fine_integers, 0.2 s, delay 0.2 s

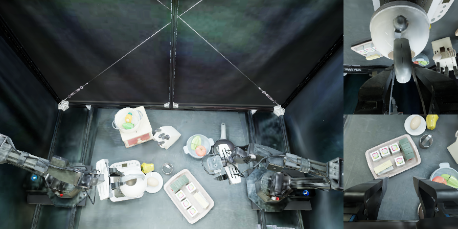R 24 -179 234, -13 47 -87, 96 27 0, 42. L -5 189 186, 15 -57 -81, 96 27 -2, 20. Camera -222 1 1247, 44 0 -90, 2 -100 2
2409,-17941,23441,-16279,-21552,-4343,4177,-475,18936,18637,15611,20747,-5346,2031

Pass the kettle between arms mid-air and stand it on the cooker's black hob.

2409,-17941,23441,-16278,-21551,-4346,4242,53,22188,16199,15707,20901,-4983,0
